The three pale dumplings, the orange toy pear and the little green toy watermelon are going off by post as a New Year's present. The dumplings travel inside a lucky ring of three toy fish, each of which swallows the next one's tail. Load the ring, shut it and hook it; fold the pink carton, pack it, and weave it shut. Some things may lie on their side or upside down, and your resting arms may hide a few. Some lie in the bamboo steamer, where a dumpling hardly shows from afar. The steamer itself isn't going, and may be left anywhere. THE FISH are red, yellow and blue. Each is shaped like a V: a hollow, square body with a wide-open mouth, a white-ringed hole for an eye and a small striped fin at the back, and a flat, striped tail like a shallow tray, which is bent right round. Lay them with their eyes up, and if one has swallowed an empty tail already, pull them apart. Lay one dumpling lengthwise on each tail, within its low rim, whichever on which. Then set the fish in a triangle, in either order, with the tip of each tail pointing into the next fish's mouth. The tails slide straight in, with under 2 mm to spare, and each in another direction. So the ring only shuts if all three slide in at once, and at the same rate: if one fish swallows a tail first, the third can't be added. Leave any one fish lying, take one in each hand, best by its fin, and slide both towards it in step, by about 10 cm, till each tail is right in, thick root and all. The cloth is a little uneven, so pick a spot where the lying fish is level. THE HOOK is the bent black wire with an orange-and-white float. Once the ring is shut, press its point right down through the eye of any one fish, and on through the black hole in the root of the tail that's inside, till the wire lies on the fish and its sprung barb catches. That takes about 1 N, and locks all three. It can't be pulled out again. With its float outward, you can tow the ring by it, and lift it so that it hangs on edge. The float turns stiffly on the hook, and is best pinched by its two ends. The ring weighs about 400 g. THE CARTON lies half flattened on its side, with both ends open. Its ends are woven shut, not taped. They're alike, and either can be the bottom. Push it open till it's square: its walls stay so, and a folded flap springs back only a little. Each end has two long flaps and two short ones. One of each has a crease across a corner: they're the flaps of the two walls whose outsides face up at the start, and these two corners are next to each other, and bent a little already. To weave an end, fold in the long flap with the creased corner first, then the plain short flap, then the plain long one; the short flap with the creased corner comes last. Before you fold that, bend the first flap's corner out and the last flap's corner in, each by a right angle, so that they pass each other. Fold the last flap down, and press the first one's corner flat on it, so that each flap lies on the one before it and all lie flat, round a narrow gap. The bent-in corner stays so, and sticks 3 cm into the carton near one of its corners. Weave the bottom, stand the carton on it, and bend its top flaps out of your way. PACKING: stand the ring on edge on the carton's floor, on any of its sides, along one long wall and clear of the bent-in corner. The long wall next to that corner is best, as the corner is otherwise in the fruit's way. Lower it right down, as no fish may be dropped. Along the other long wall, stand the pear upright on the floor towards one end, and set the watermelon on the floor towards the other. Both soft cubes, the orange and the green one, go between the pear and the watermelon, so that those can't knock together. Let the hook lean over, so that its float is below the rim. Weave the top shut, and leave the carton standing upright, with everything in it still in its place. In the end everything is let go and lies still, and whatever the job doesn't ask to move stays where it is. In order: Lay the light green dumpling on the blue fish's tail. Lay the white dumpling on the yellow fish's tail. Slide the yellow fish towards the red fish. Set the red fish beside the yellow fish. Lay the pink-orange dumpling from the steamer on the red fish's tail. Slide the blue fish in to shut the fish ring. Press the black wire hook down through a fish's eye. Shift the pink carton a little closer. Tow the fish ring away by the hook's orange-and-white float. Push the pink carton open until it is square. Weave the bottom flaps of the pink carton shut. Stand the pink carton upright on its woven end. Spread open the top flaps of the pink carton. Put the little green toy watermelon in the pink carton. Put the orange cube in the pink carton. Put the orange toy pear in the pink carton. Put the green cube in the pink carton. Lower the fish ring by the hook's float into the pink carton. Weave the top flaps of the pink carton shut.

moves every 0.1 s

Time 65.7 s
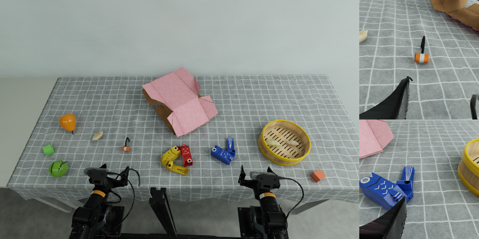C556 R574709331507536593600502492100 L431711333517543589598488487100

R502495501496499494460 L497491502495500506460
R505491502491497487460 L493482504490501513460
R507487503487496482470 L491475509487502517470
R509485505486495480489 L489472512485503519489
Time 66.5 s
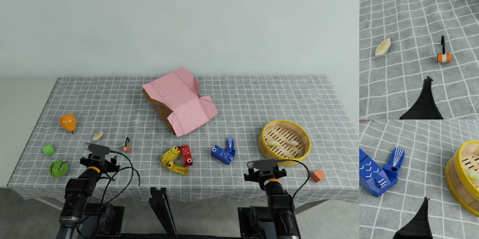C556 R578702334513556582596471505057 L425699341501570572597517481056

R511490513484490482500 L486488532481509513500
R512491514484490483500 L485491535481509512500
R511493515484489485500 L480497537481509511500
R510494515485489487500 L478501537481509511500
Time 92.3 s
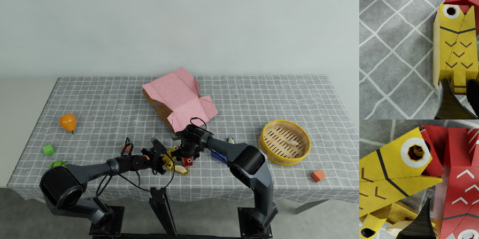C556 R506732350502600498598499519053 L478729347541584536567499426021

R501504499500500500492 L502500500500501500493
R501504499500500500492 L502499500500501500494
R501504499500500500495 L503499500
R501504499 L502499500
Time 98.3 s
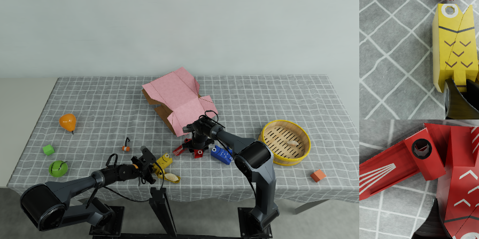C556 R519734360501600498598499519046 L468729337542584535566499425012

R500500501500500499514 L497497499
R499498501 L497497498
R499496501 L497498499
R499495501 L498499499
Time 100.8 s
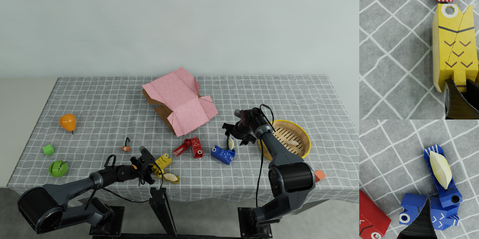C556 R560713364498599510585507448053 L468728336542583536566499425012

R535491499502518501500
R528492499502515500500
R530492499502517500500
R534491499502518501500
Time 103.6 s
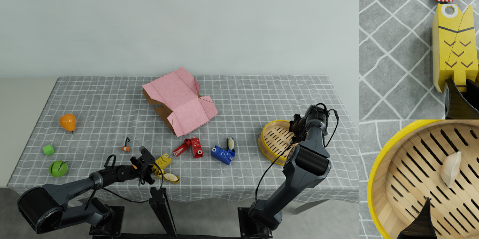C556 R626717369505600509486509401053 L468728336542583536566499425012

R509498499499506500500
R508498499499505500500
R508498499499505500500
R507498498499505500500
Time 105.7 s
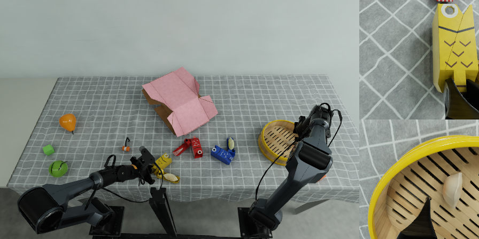C556 R632722369502600503475504403053 L468728336542583536566499425012

R501519497494506503500
R499514498497504502500
R500511498498503501500
R499510498
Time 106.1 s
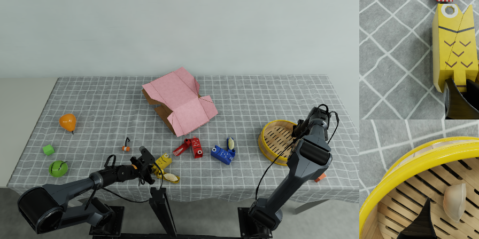C556 R632728368498600499471498404053 L468728336542583536566499425012

R499508498
R498507498
R498507498
R498507498
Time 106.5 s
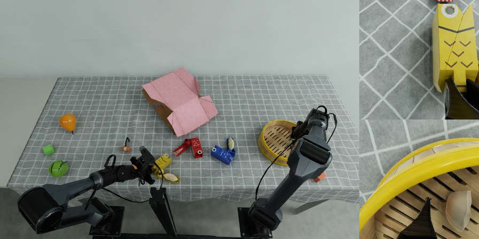C556 R632731368498600498470498405053 L468728336542583536566499425012

R498506498
R498506498
R498503498499501500460
R498503498499501500460
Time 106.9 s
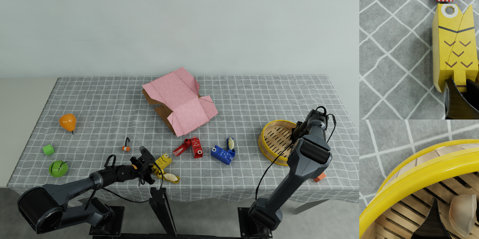C556 R633732369499600500470499405032 L468728336542583536566499425012

R497503496499501500460
R496502495498501501479
R496502494498501501479
R495502494498501501479
R496502494
R495502494
R495502494
R495503494
R495503494
R495502494
R495502494
R495502494
R495503494
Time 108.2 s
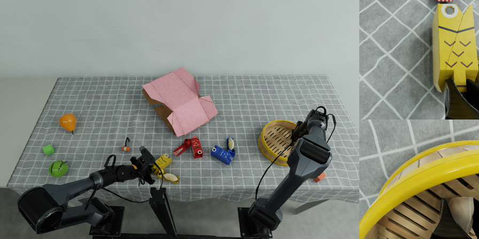C556 R633732369499600500470500405022 L468728336542583536566499425012

R495503494
R496502495
R496502495
R496502495
R496502495
R496502495
R496502495
R496502495
R496502495
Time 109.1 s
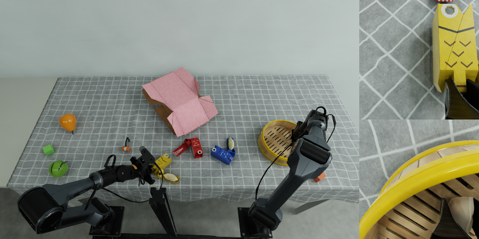C556 R633732369500600501469501405022 L468728336542583536566499425012

R497502496
R497502496
R497502497
R497502497
R497502497
R497502497
R498502497
R498502497
R498502497
R498502498
R498502498
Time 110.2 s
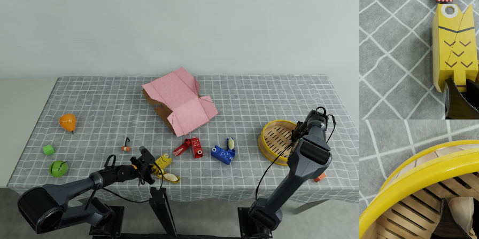C556 R633732369500600501469500405022 L468728336542583536566499425012

R498502498
R498502498
R498502498
R499502498
R499501497
R499501498
R499501498
R494478498503499498490
R489455499508497495490
R482437501512495493490
R479424508517493490490
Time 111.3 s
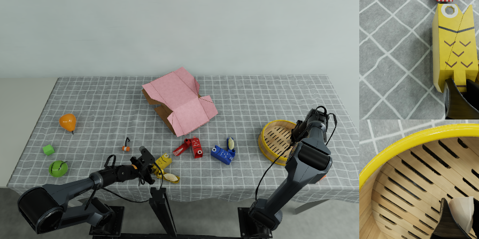C556 R628722366502600504471504404022 L468728336542583536566499425012

R471438509515492492490
R465456507511491494490
R461470506509490496490
R473478506507493497490
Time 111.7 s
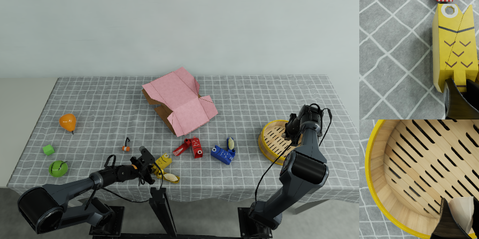C556 R616711366506599511481512403022 L468728336542583536566499425012

R472483506506492498490
R468486506506491499490
R460488506505490499490
R470487507506492499490
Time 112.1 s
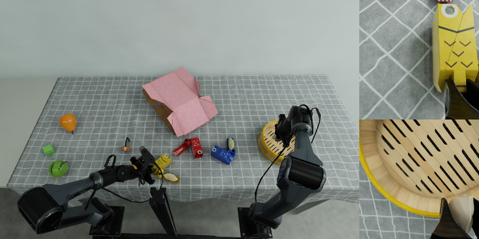C556 R605711365504599510491511401022 L468728336542583536566499425012

R469487508507493499490
R466488508507492499490
R459488508507490500490
R469488510507492499490
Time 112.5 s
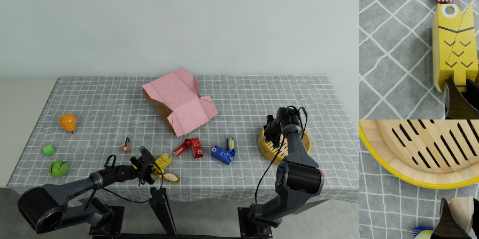C556 R593711364502599510500510400022 L468728336542583536566499425012

R469487510507492500490
R464488510508492500490
R458488509508490500490
R467488510508493501490
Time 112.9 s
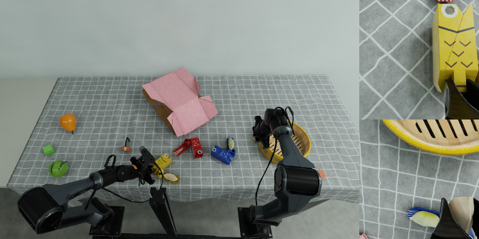C556 R582712364501600510510510401022 L468728336542583536566499425012

R467488510507493501490
R464488510507492501490
R456489509507490501490
R466489509507492501490
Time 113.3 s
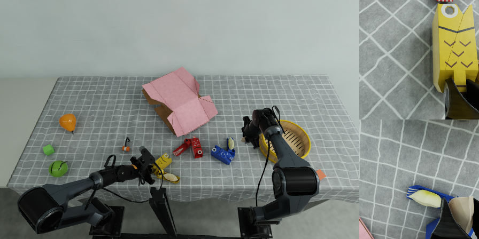C556 R570712363500600510519509402022 L468728336542583536566499425012

R466489509507492502490
R462489509507492502490
R455490508507490502490
R464490509506493503490
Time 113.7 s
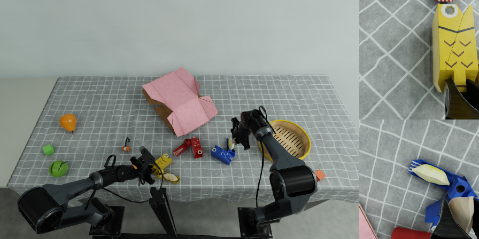C556 R559712362499600509528509404022 L468728336542583536566499425012

R464490510506492503490
R460490511506492503490
R452489511507490504490
R461488512507493504490
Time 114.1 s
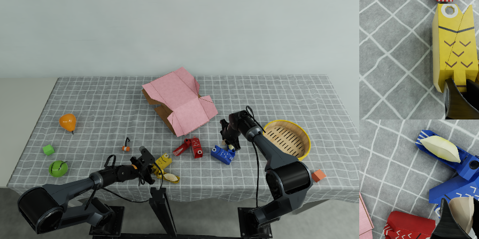C556 R548713362498600508537509407022 L468728336542583536566499425012

R460488512506493504490
R456488511506492504490
R449489510506490505490
R460488509505492505490
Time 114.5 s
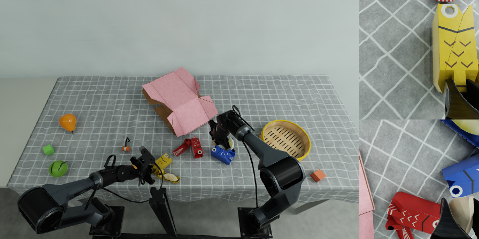C556 R537714362497600509545509411022 L468728336542583536566499425012

R459490509505493505490
R455491508505492505490
R448492507504491505490
R458491507504493505490
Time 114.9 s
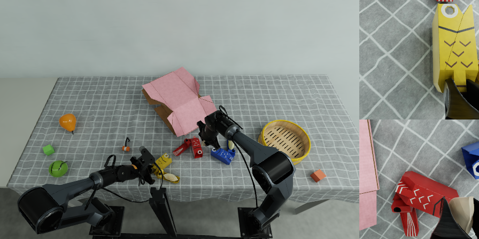C556 R525715362495600508553509416022 L468728336542583536566499425012

R458493508504494504490
R455497508503493504490
R452499508503493504490
R460497507503494504490
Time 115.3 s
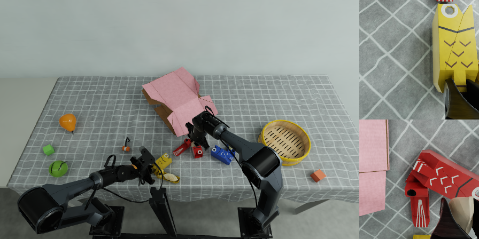C556 R514719363495600507559508419022 L468728336542583536566499425012

R465496506503495504490
R468495507503496503490
R469495507503496504490
R472494506503497504490
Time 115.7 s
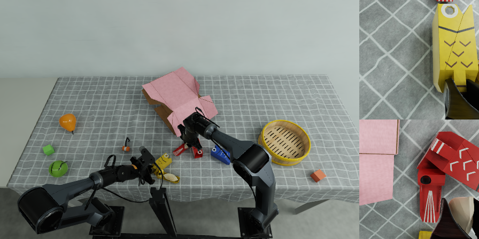C556 R507722363496600505562507422022 L468728336542583536566499425012

R476493507503497504490
R478491507503498504490
R480490507503498504490
R480490506503498504490
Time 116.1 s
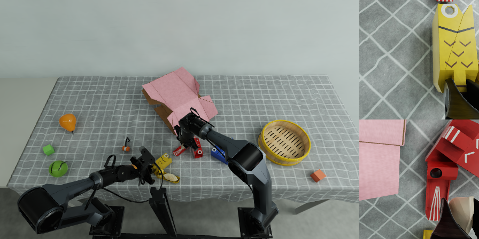C556 R503724364497600504564505423022 L468728336542583536566499425012

R481490506503498504490
R481490507503498505490
R483489507504498505490
R485488507504499505490
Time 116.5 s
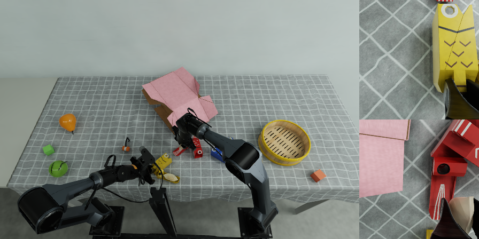C556 R501725364497600504565504424022 L468728336542583536566499425012

R486487506504499505490
R487486507504499505490
R488486507504499505490
R489487507504499505490
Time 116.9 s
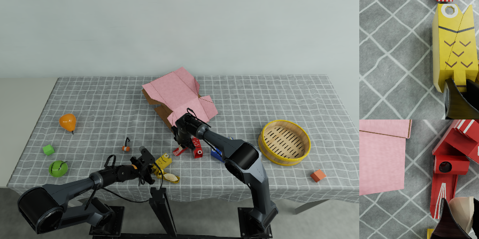C556 R501725364497600504565505424022 L468728336542583536566499425012

R489487506504499505490
R489487506504500505490
R489487507504500505490
R489487507504499505490
R489487506504499505490
R489487506504499505490
R489487507504499505490
R489487507504499505490
R489493506502499503490
R489498506501499502490
